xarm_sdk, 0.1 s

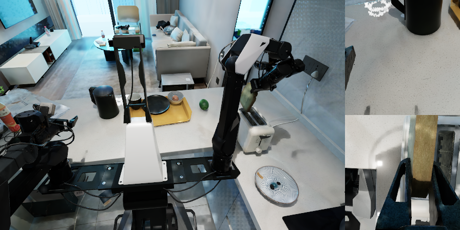R 224 -532 319, 51 8 -86, 8 -100 -4, 14. L 148 329 282, 97 -3 -24, -6 -99 -11, 101. Camera -445 -89 777, 75 -6 -65, -8 -100 1
right.set_servo_cartesian([223.9, -532.1, 318.8, -177.4, -30.9, 3.5])
right.set_gripper_position(115)
left.set_servo_cartesian([147.7, 329.5, 282.1, -154.9, -74.4, -27.5])
left.set_gripper_position(850)

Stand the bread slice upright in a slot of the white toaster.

right.set_servo_cartesian([220.9, -540.3, 322.5, -179.9, -31.5, 5.3])
right.set_gripper_position(0)
left.set_servo_cartesian([147.7, 329.5, 281.8, -155.0, -74.3, -27.5])
